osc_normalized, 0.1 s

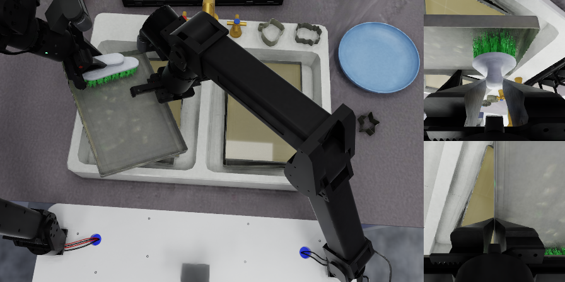R 300 85 123, -2 35 -94, -44 84 32, 2. L 337 211 198, 23 -47 -85, 88 48 -2, 23. Camera -14 -32 816, 31 2 -95, 7 -100 1

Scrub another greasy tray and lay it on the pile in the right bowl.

[-0.004, -0.003, -0.003, -0.005, 0.007, -0.005, 1.00, -0.014, -0.003, 0.000, 0.000, 0.000, 0.000, 1.00]
